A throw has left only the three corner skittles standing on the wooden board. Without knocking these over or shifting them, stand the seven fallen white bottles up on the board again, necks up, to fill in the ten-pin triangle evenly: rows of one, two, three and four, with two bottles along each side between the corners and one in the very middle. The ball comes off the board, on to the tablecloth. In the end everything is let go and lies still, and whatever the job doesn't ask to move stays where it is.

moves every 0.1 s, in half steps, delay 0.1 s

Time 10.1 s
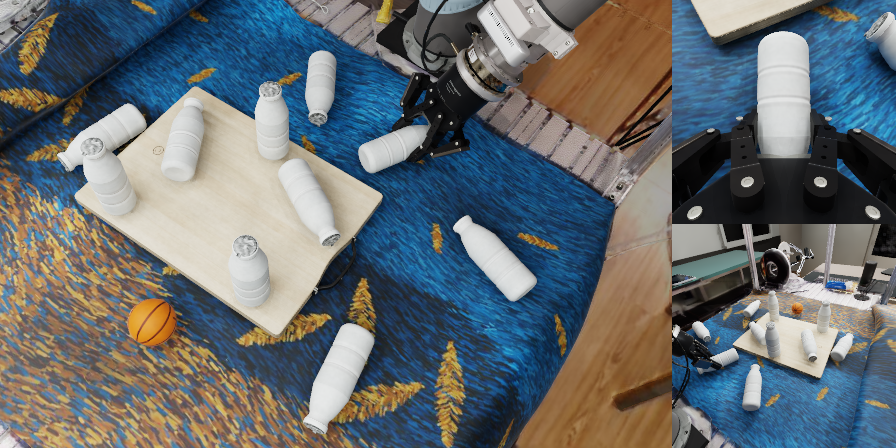C561 R537689394450586491545517413043

R502502502500500500460
R500502500500500500460
R500500500500500498460
hold
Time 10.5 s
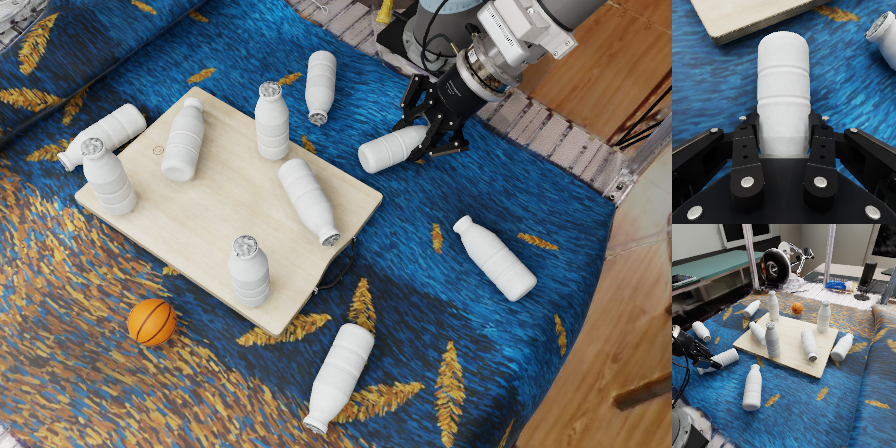C561 R537689394450586491545517412043

hold
hold
R500480500
R498460500
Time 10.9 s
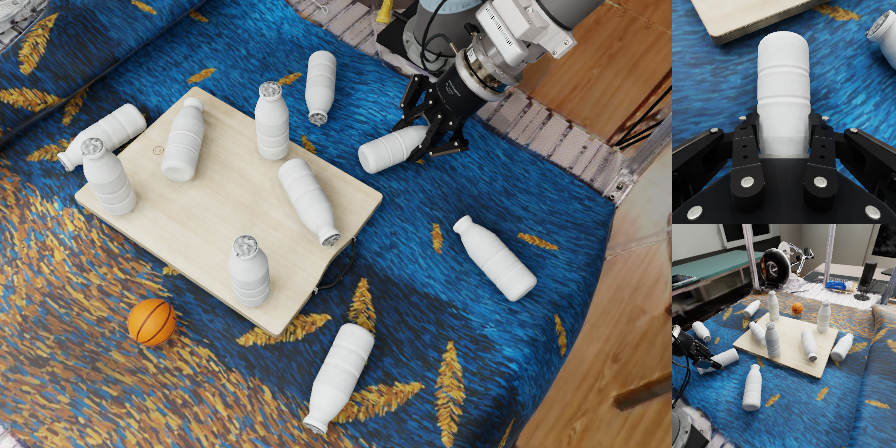C561 R537688394450586491545517413043

R485428490509498495490
R470414479517494490490
R439402460534490478490
R420402453543488469490
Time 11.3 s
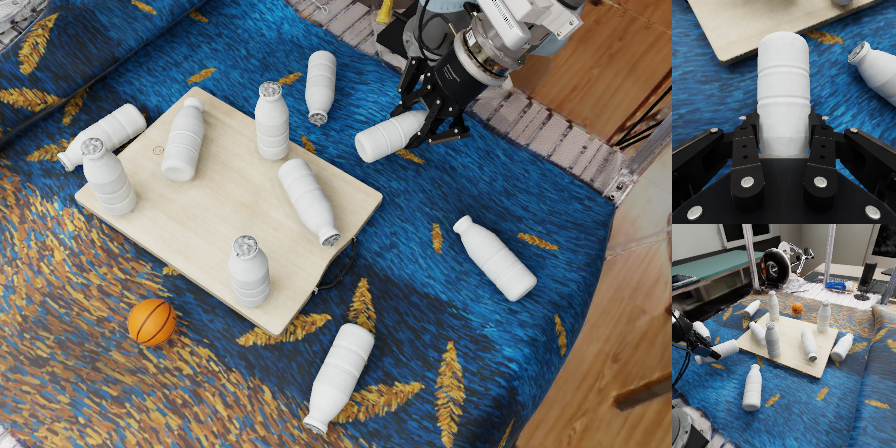C561 R533674391455589498549523416043

R397406443552486458490
R391412444553486454490
R383430445553486450490
R384444449553486450490
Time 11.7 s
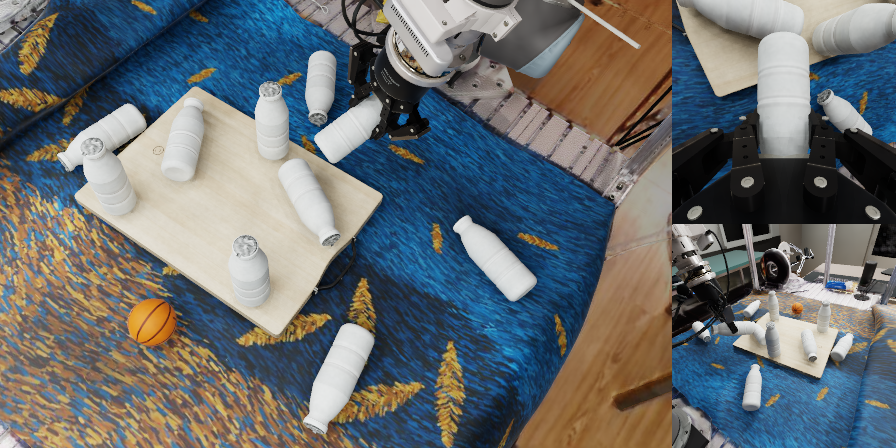C561 R514658381480594526564533430043

R382468457552484446490
R383480461552484444490
R379502477552482440490
R378514489552482440490
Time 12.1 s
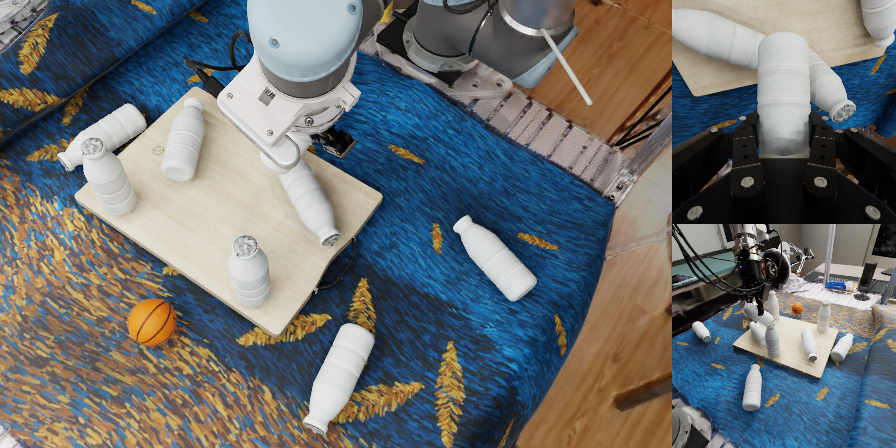C561 R492653373507583556581528448043

R381532515547480438490
R386542527545480439490
R410552542535484450490
R430558544528486461490
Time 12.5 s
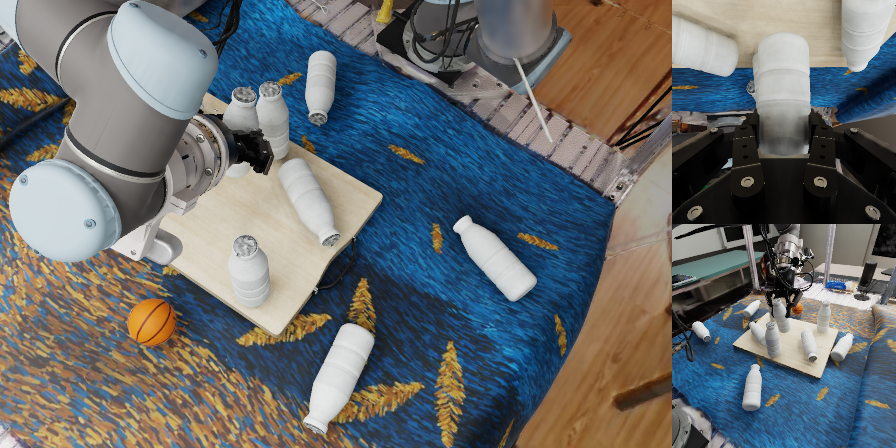C561 R472660377525557578593507464043

R466552538514492478490
R483546526507496487490
R497532512
R497526506
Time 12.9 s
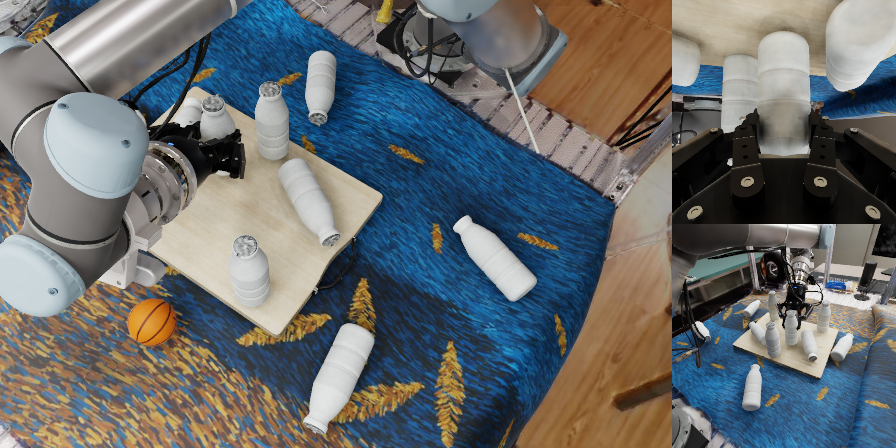C561 R468668382528549583595500468043

R498514502
R498508502
hold
hold
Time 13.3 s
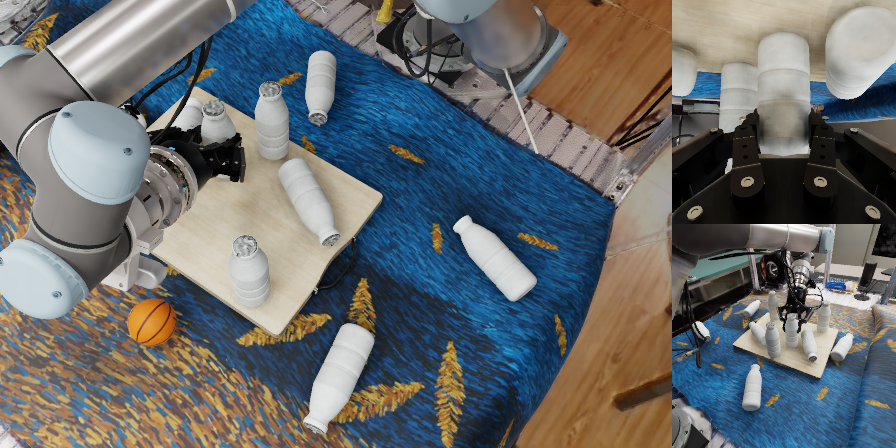C561 R468670383528549583595500468043

R498500500500500500518
R498500500500500500518
R500500500500500500518
R500500500500500500514
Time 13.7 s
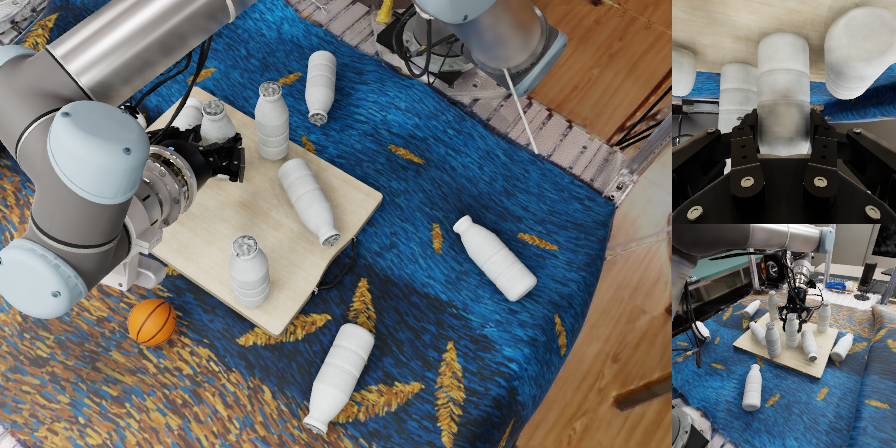C561 R468670383528549583595500468059

hold
hold
hold
R496486486
R491472473
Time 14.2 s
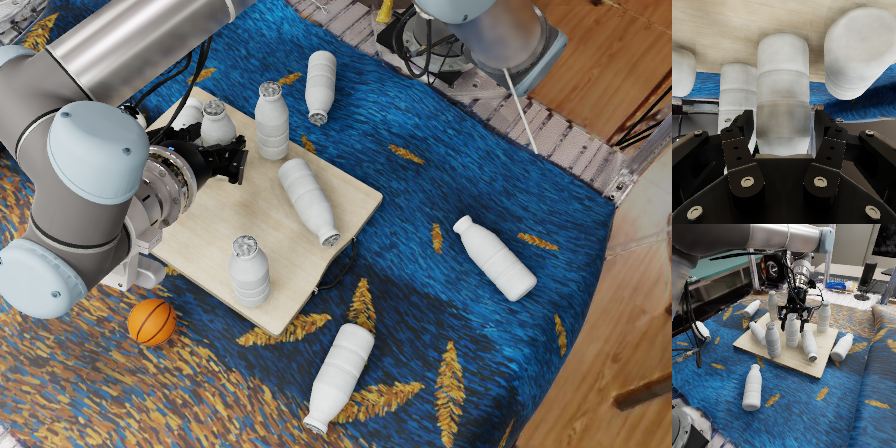C561 R468669382528549583595500468061

R487454455
R488448447
R509446435496502502500
R530450428493504507500
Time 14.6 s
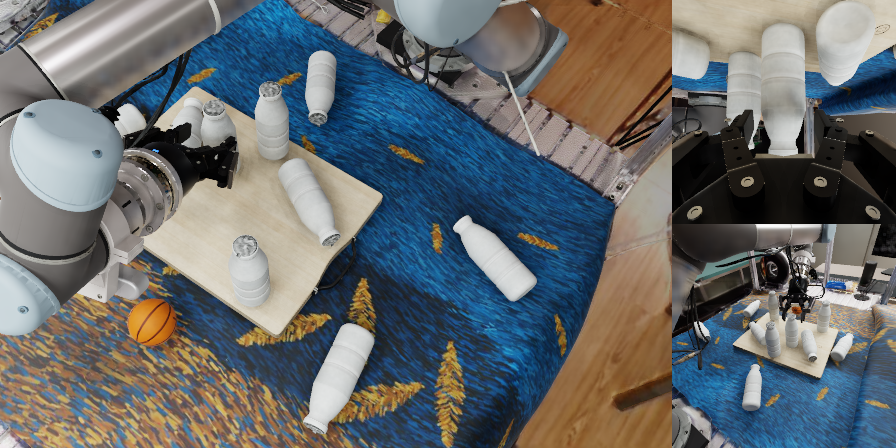C561 R466660373528549582595500468061

R573456415485506512515
R598462405480508516515
R621468396474508517515
R623472394472508517500
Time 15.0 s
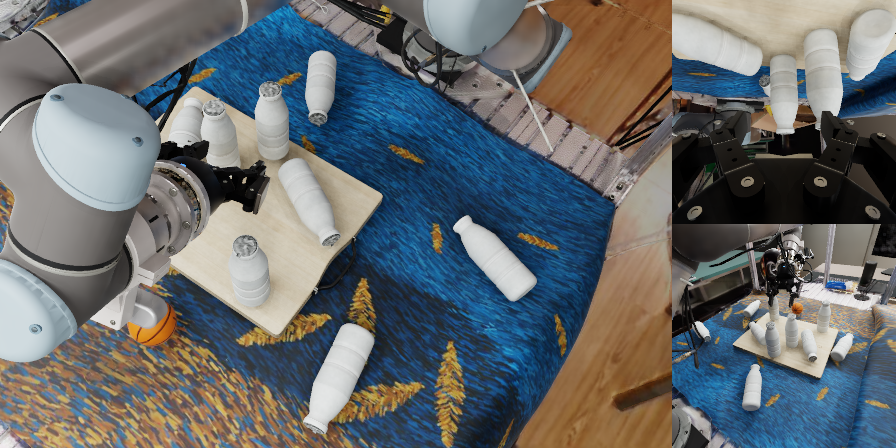C561 R481654357527561575593504463076

R620484388470506517500
R615492380468506518500
R596510373468504516500
R580522366467502514500
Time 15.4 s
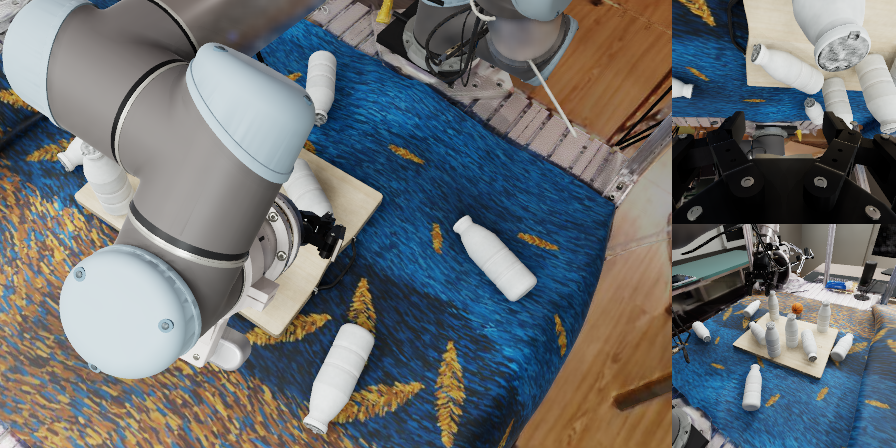C561 R502652336522577560591506459076

R550544358467500512500
R532558352467500510500
R512568358469500508500
R505570369472500505500
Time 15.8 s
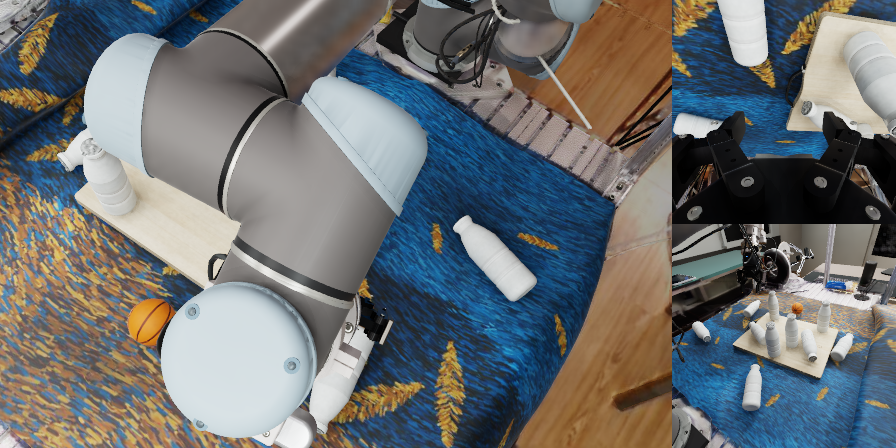C561 R508661310517589543591504458076

R503562401480500502500
R502556425484498502500
R504544461492498501500
R504538477494498501500
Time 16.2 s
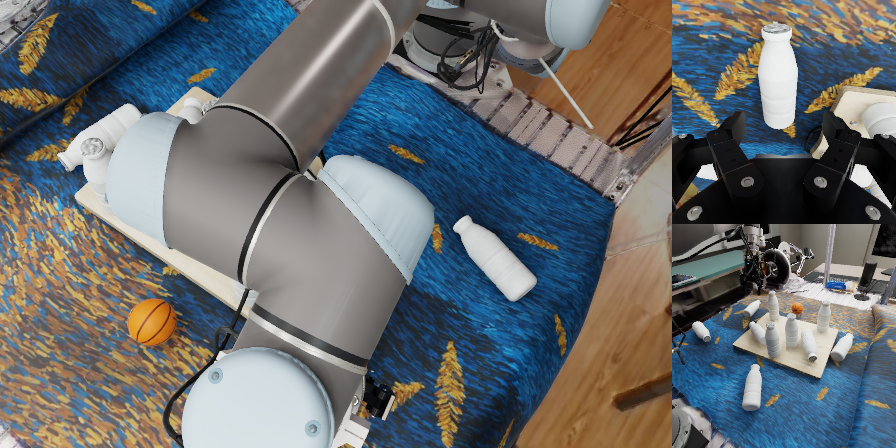C561 R508672296515593533591501458076

R503520494
R504510498
hold
hold
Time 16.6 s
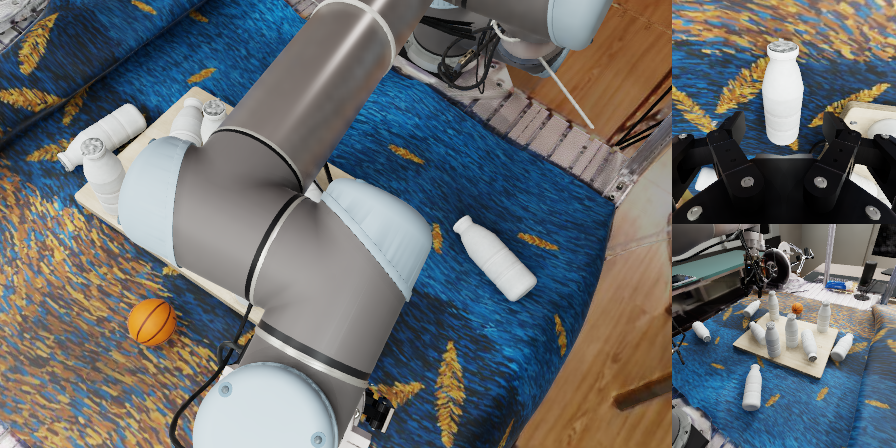C561 R509674295515593533591500458076

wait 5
R500518502
R503538506
R505560509
R505566511
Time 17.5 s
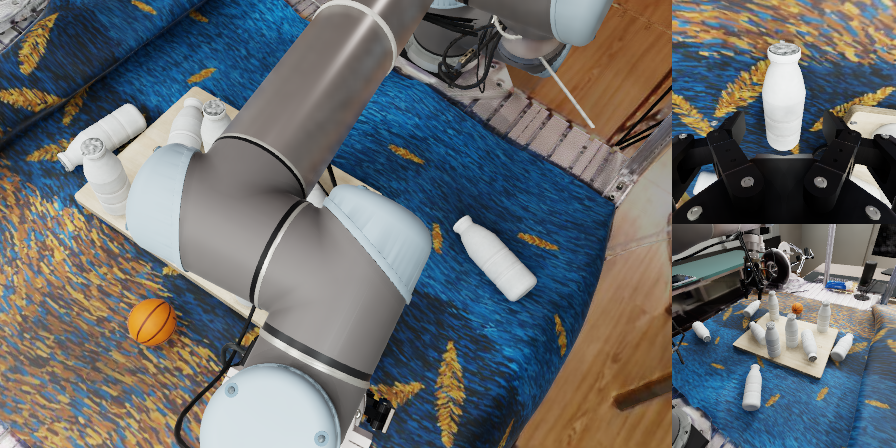C561 R509680296515593533591500458076

R505556509
R503544508
R502528504
R500522504
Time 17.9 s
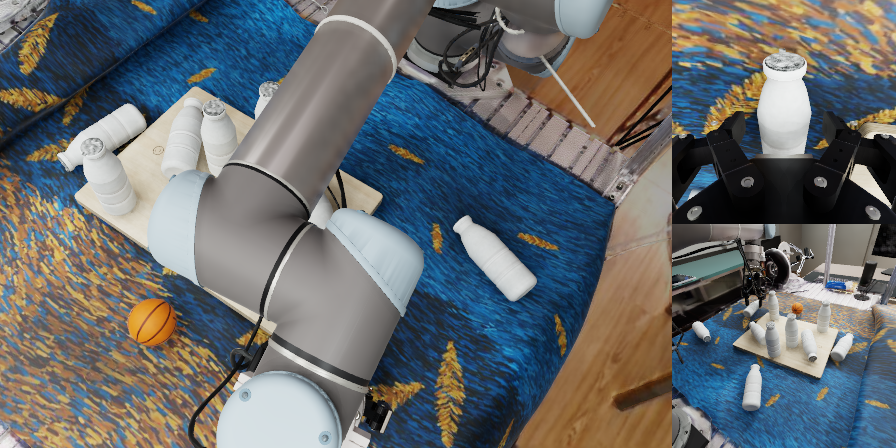C561 R510689297515593533591500458076

R500510502500500500460
R500506502500500500460
R500502500500502500460
R500500500500502500460
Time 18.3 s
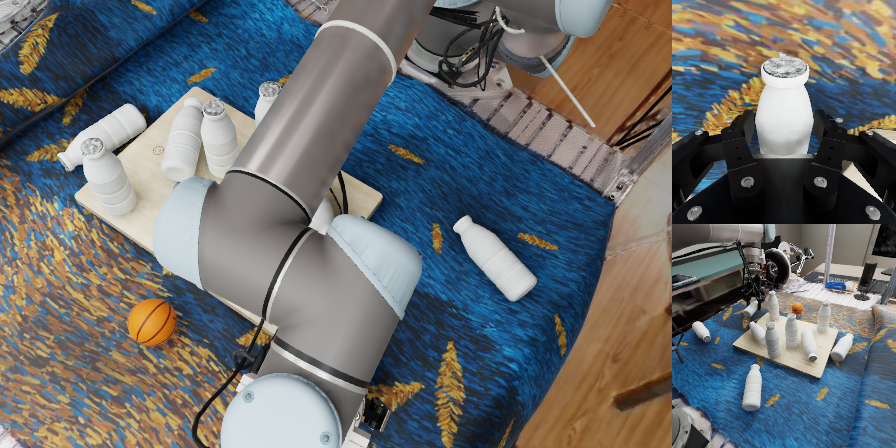C561 R510690297515593533591500458045

R498500500500500500460
R498500500500500500460
R498500500500500500460
R498500500500500500460
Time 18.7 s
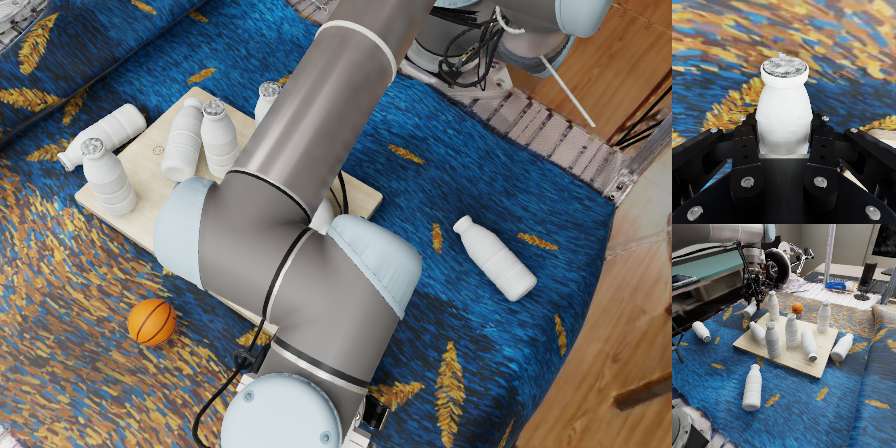C561 R510690297515593533591500458043

hold
hold
R500478502
R500458502
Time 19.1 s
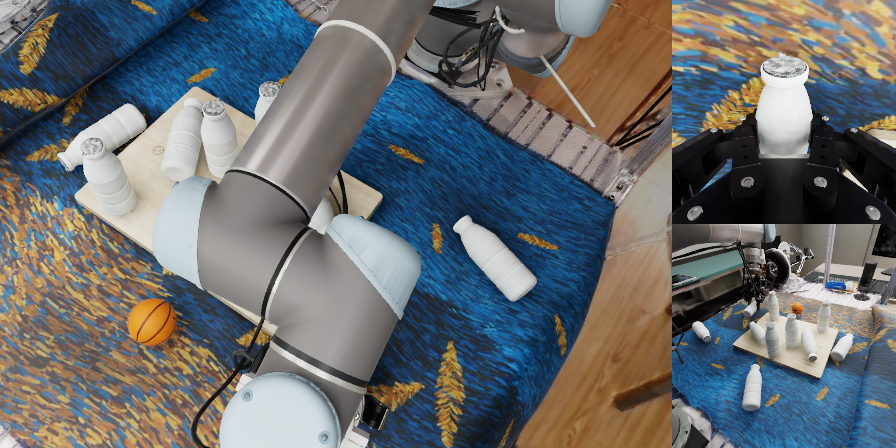C561 R510690297515593533591500458043

R496428523493506509490
R493414543486508516490
R487402580475516529490
R482404595470518536490
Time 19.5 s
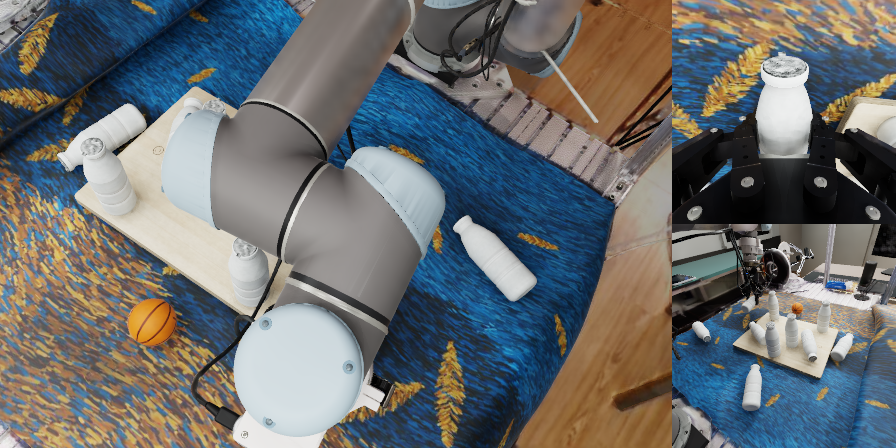C561 R509676304509596525589504454043

R475406620463524544490
R470406624461526547490
R452416632456530553490
R438426630454532555490
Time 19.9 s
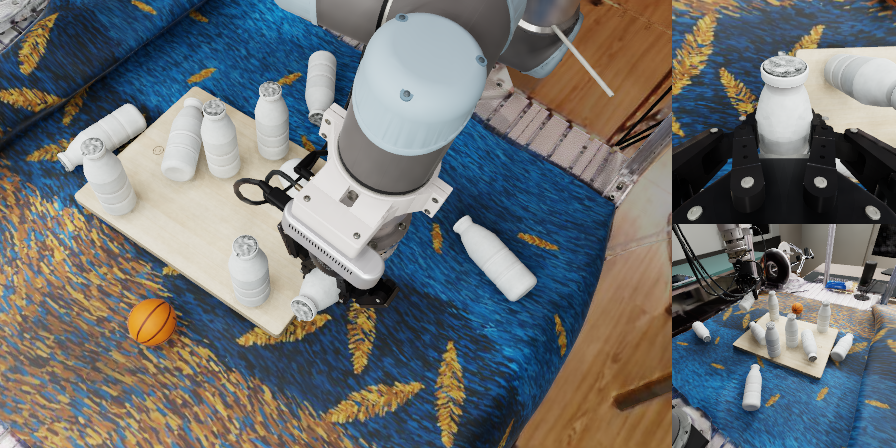C561 R504659326482598502577515438043

R416446616454532555490
R403460601457532551490
R389478573461530547490
R384486557465528544490
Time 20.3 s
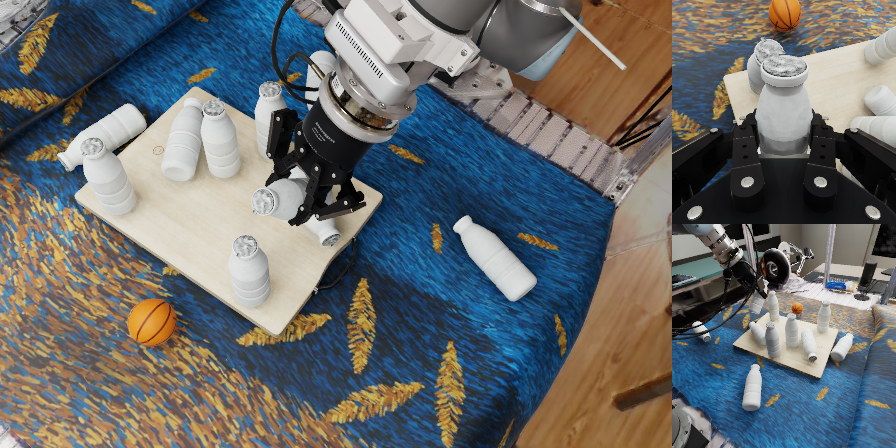C561 R487651345449585483557518420043

R383498531468524540490
R384504521472522535490
R392514508475520531490
R400518505477520531490
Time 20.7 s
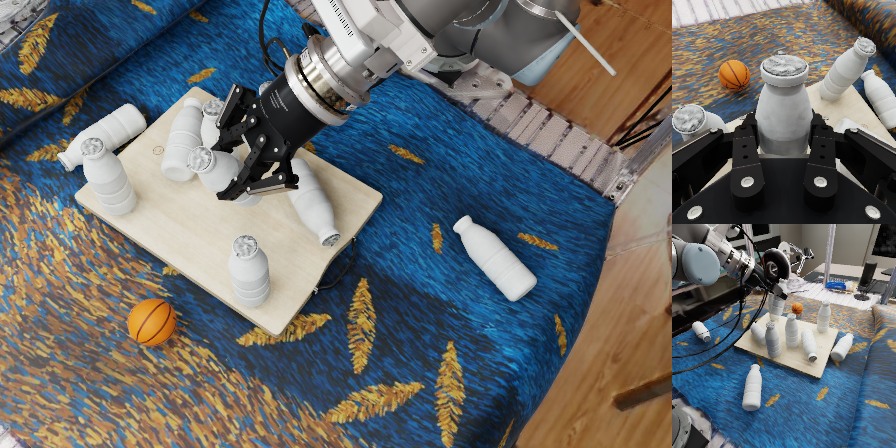C561 R466651349429566477541513409043

R416526503477520531490
R426532504479518529490
R442540506481518526490
R451544510483516524490
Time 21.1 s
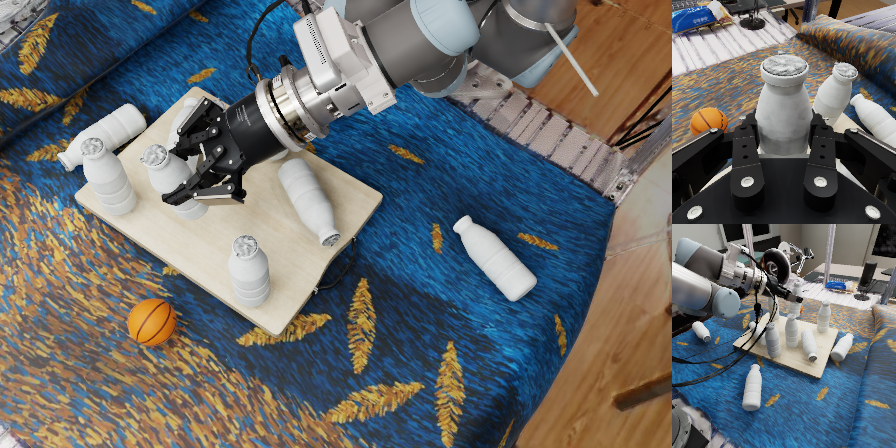C561 R451655349415549479528506404043

R463548508484514520490
R469548508488510517490
R476546503493506511490
R480542502497504506490
